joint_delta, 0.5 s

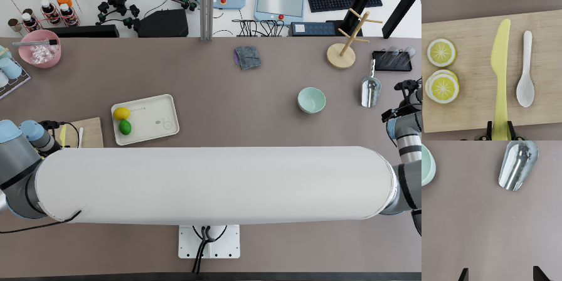R joints 89 -102 102 -86 137 -7, 413 -793 209, 2 5 -100, 18 -98 -4, 88. L joints -48 -64 -109 -133 -121 -59, 295 653 101, 1 0 -100, 10 -99 0, 24. Camera -187 21 1591, 35 -2 -94, -2 -100 1

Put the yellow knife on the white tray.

L555298424754532424476
